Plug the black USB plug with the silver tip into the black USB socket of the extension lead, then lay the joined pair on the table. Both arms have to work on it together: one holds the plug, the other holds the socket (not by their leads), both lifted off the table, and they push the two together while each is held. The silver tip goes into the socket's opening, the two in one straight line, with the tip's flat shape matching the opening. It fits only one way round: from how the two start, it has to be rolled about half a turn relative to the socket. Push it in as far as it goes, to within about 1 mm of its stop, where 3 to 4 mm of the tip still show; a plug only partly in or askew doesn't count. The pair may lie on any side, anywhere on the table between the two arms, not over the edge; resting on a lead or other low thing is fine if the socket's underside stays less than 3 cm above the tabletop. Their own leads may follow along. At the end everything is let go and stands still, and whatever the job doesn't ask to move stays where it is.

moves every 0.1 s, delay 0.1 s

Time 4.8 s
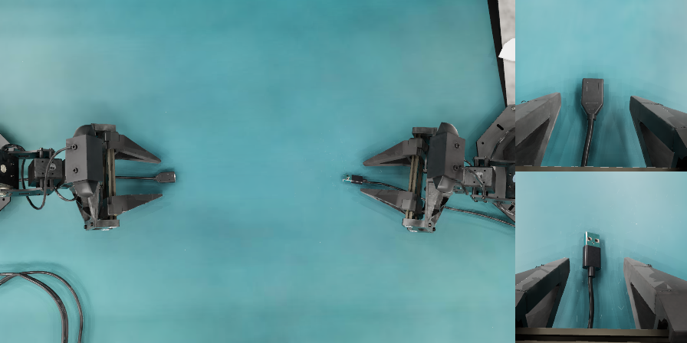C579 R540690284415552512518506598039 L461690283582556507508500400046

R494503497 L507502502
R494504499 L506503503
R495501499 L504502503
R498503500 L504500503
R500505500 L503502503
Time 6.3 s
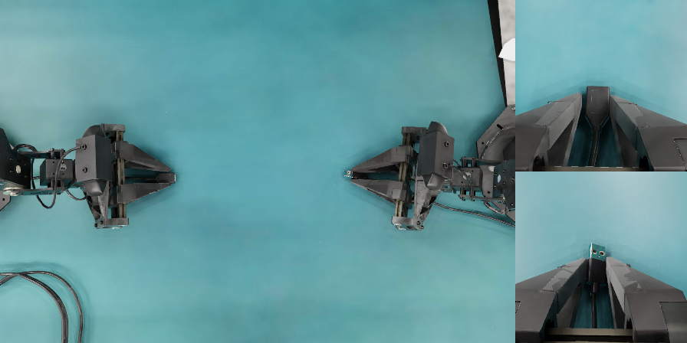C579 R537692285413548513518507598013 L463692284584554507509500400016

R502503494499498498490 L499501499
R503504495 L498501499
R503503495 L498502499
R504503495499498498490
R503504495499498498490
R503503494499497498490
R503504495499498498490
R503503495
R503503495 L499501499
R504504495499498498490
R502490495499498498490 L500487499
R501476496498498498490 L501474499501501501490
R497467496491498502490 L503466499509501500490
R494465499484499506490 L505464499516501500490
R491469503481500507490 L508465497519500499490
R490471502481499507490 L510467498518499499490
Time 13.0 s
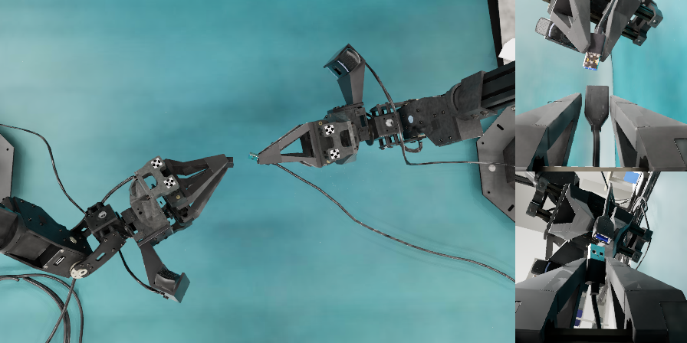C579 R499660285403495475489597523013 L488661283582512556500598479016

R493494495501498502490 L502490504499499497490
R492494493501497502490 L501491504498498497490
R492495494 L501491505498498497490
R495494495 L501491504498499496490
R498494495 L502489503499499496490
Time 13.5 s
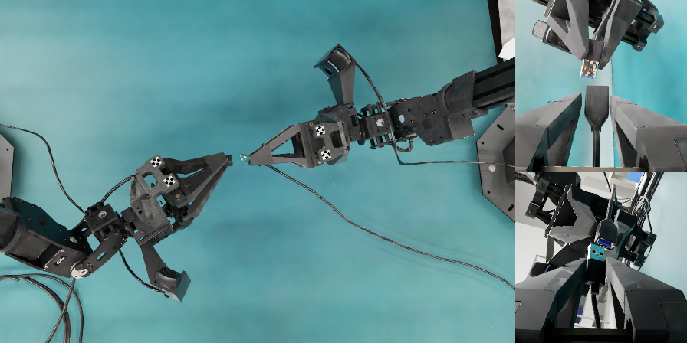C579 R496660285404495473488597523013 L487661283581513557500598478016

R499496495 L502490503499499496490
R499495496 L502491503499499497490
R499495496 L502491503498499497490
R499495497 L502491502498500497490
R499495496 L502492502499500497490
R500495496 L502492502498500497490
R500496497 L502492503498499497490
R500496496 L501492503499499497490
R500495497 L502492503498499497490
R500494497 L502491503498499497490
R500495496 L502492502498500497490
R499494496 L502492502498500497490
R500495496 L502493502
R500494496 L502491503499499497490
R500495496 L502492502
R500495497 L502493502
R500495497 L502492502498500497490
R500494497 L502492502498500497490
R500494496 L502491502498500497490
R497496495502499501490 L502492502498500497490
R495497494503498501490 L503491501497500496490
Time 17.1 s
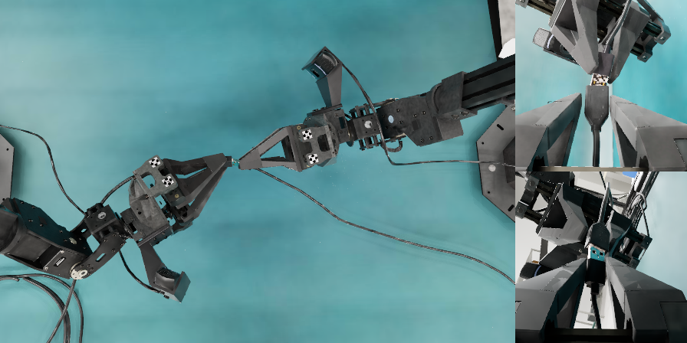C579 R494662283405498470490596525013 L488661282582513556500597477016

R504502483501492497490 L510495492499507500490
R502499487501495499490 L508493495499505499490
R501498488501495500490 L507492496500504499490
R501497489501496500490 L507492497499504499490
R501498488501495499490 L507493496499505499490
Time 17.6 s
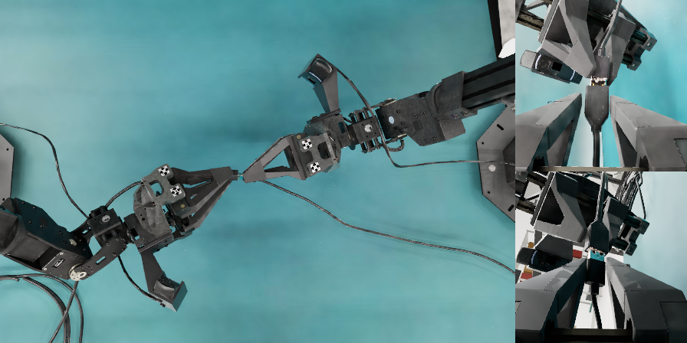C579 R495664279407502463492597525013 L489664279585517549494597476016

R500497490500496500490 L507492496499504499490
R498494493 L506490500499502498490
R496493496 L505490502499501497490
R494492496 L504490503
R492492497 L505489503499501497490
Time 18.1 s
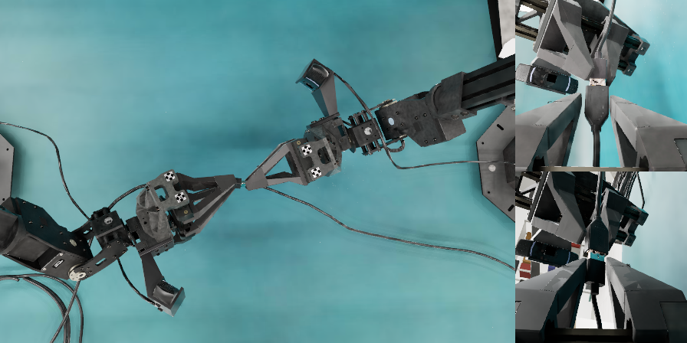C579 R495665277408503460493597524013 L490665277587519546491597477016

R495493497 L504490503
R495492497 L504489503499500497490
R495491498500501503490 L504489504499500497490
R495491498 L503489504499499497490
R495491498 L504488503499500496490
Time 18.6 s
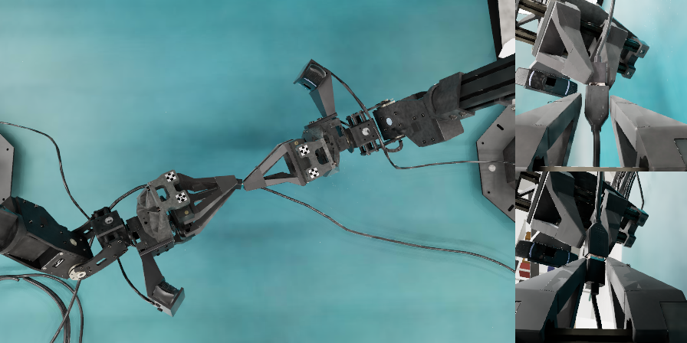C579 R495665277408504460494597524013 L490665277587520545490597476016

R496491498501500503490 L504489503499500497490
R496491497501500503490 L504488503499500497490
R496491497501500503490 L504488503499500497490
R496491497 L504488503499500496490
R496491497501500503490 L504488503499500496490
R496491497 L504488503499500496490
R496491497 L504488503499500496490
R496491497 L504488503499500497490
R496490497501500503524 L504488503499500496490
R496490497500500503524 L504488503499500496490
R496491497501500503518 L504488503499500496490
R498492497 L503489503498499497490
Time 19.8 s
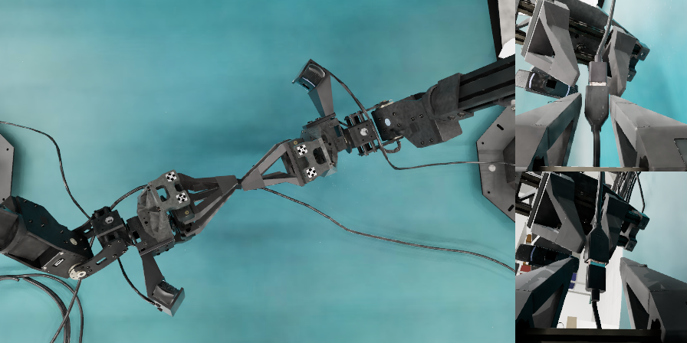C579 R494665278408503461493597524036 L491665277587519545490597477016

R499493497 L502490504498499497490
R499493496 L503488504498499496490
R499494496 L503489504498499497490
R505498500500499501500 L503489504498499497490
R509502506500499499500 L503489504498499497490
R521501515 L502489503498499497490
R529497525 L503489503498499497490
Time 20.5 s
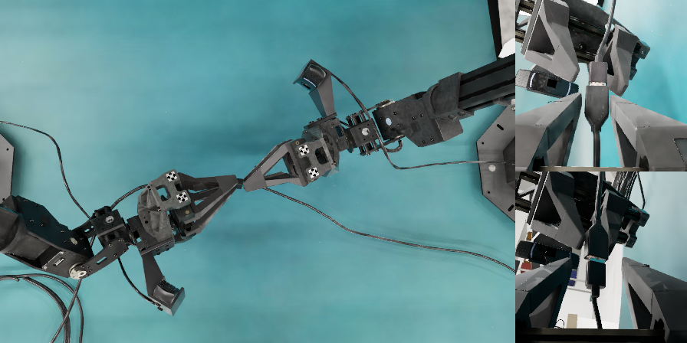C579 R497666279409505460495597524036 L491665277587519545490597477016

R522492520 L503488502498499496490
R523489518 L503489503493499497490
R529489517 L503490503487499498490
R531488520 L503489502484499497490
R529485523 L503489504481498497490
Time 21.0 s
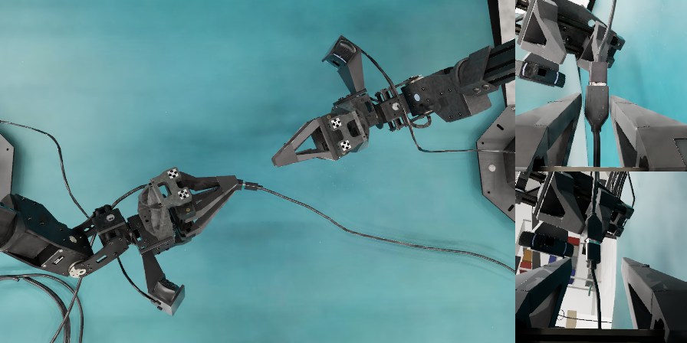C579 R508665288408505460495597523036 L491666277587525543489594468016

R527482520 L503490503478498497490
R518486511 L503493503476498498490
R510491504 L502494504476498498490
R504494498 L502496504476498499490
R503495497 L501498504477499499490
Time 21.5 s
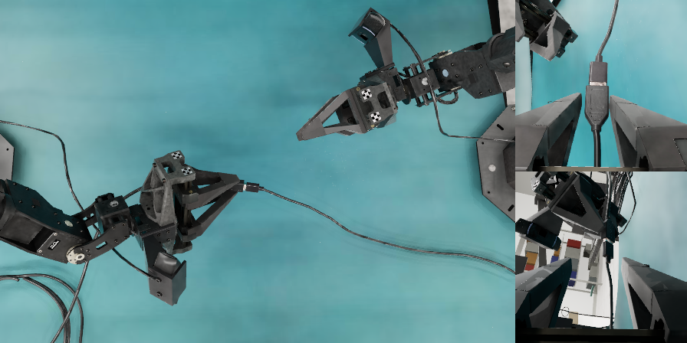C579 R514662294408505460495597523036 L491668277585539534489578438016

R502494497 L501501503477499499490
R502495497 L501503503478499499490
R503495498 L500505504478499499490
R502495498 L500507503478500500490
R502496499 L500508504479500500490
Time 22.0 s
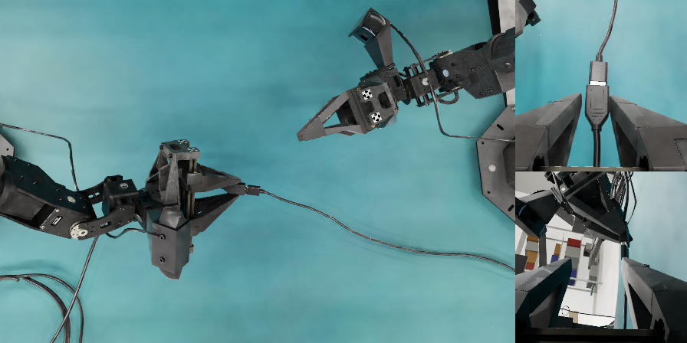C579 R514662294408505460495597523036 L491674277584550520490551414016

R502496498 L500509504479500500490
R502495498 L500513503480500500490
R502495498 L499517503480500501490
R502495498 L499518503481501501490
R502496499 L500518503481501501490
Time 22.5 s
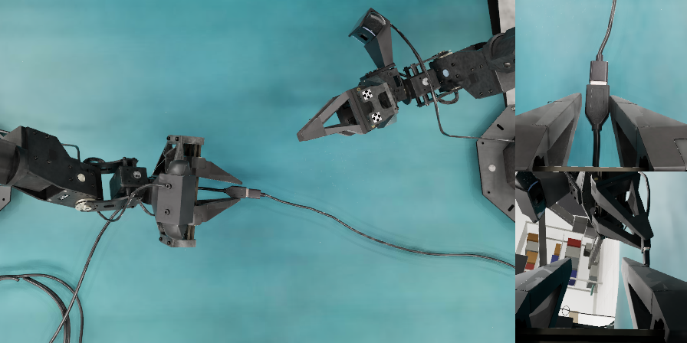C579 R514662294408505460495597523036 L492682277583555502492517402016

R502496498 L500510503489501500490
R502497499 L500508503494501499490
R502496499 L500508502496501499490
R502496499 L500508503496500499490
R501497499 L500505504496500499490
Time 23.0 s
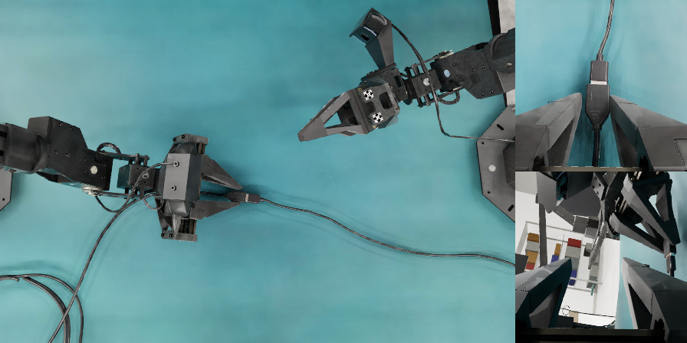C579 R514661294408505460495597523036 L491689276582556494490503401016

R501498499 L501503504496500499490
R501497499 L500501505
R501497499 L501501505
R501498499 L502501505
R501497499 L501499505
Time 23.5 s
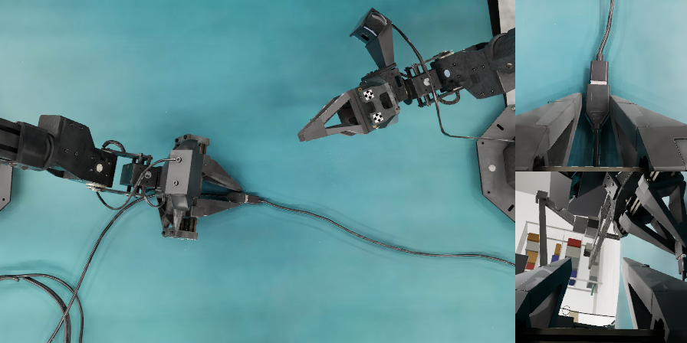C579 R514661294408505460495597523036 L492692276583555491489500401016

R501498499 L500501504
R501497499 L500503505
R501497499 L500502504
R501498499 L499501505
R501498499 L499501504
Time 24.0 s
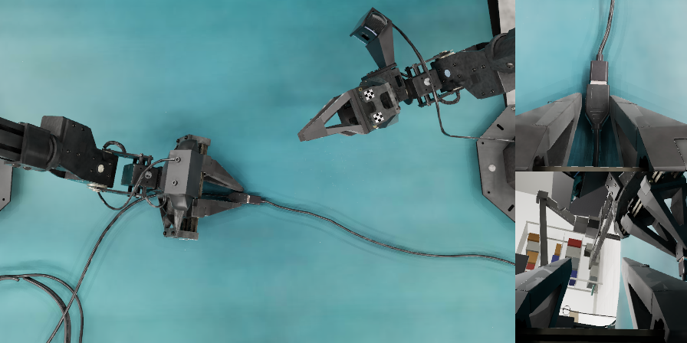C579 R514661294408504460494597523036 L492692276584554491489500401016

R501498499 L499501505
R501498499 L498502505
R501498499 L499502505
R501498499 L499502504
L499500505
L498501504
L499501505
L499502504
L499502505
L499502505
L498501505
L499501504
L499501505
L499500505
L498501504
L498502505
L499502505
L499501504
L499501505500499501524
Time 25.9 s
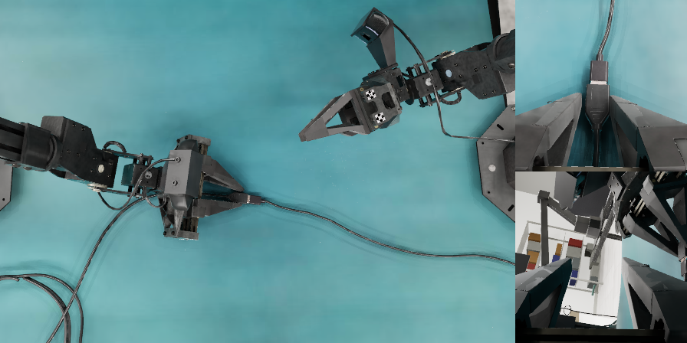C579 R515661293408504460494597523036 L492692276584554491489500401016

L499501505500498501524
L498502505500498501519
L498502507
L498502507
L497503507
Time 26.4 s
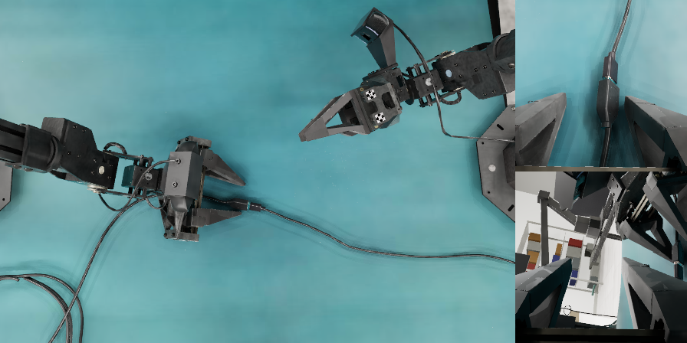C579 R515661293408504460494597523036 L492692276584554490489499401038

L497502507
L497495507
L497488507
L495466507
L493444507
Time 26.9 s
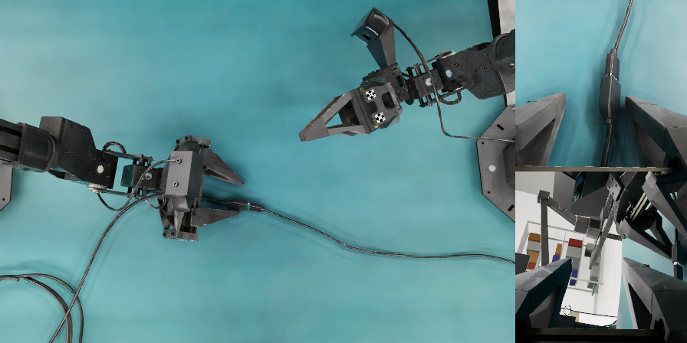C579 R515661293408504460494597523036 L491690276582557491490499401039

L491428507
L489426506
L492450506
L496474506
L501487505
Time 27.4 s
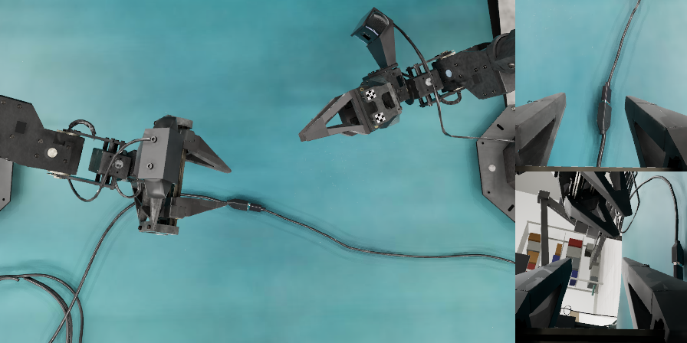C579 R515661293408504460494597523036 L487669276582557491490499401039

L502488505
L502489504
L502489504
L503488504500499497500
L502488504500500497500
L502489504
L503488505500499497500
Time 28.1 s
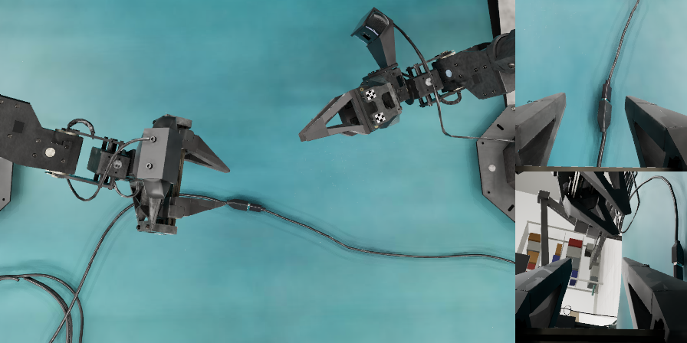C579 R515661293408504460494597523036 L487669276581557491489499401039

L503488505501499497500
L502489505500498497500
L502488504500499497500
L502488504500499497500
L503488504500499497500
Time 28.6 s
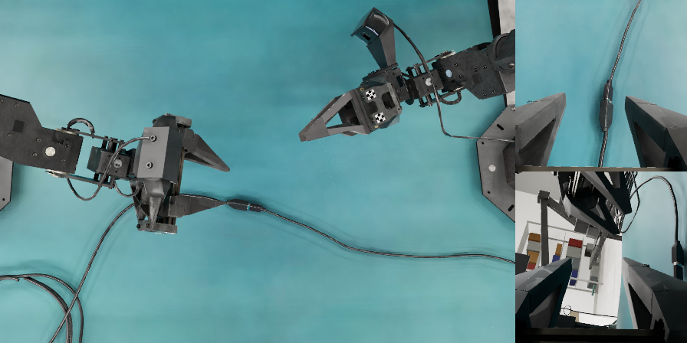C579 R515661293408504460494597523036 L487669277581557491490499401039

L503488503500499497500
L502488504500499497500
L503488504500499497500
L503488504501499497500
L503488504500499497500
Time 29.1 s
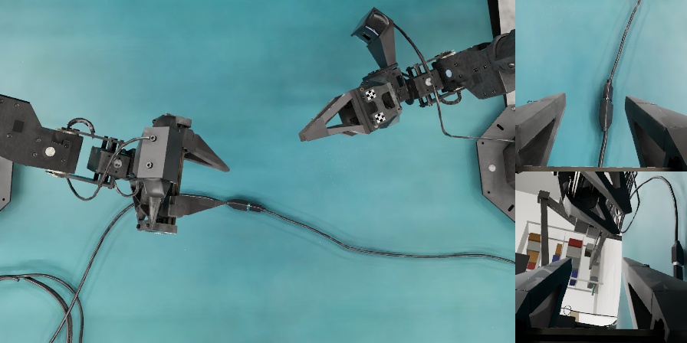C579 R515661293408504460494597523036 L487669277581558491490499401039

L503488503500499497500
L503488503500500497500
L503487503500500496500
L503487504500499496500
L503488504500499497500
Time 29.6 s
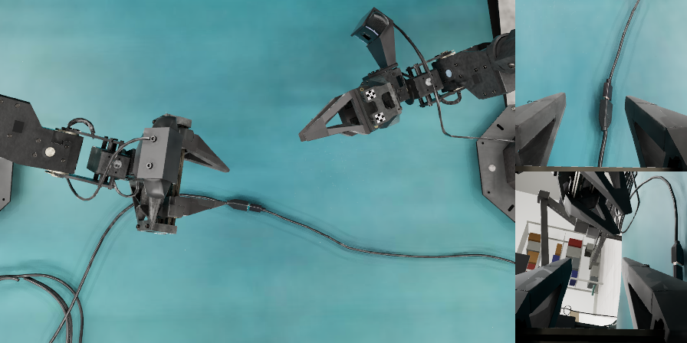C579 R515661293408504460494597523036 L487669277581557491490499401039

L503488504500499497500
L503487504501499497500
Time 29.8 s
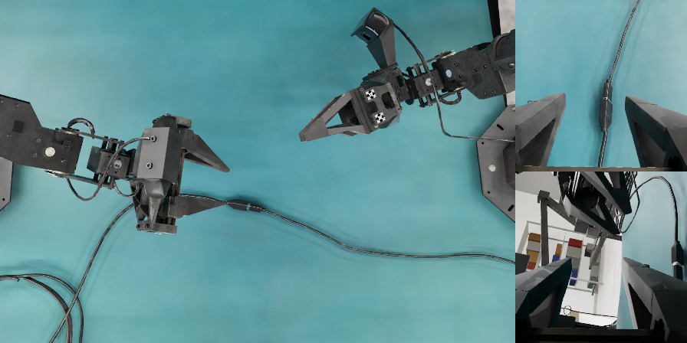C579 R515661293408504460494597523036 L487669277581558491489499401039

done
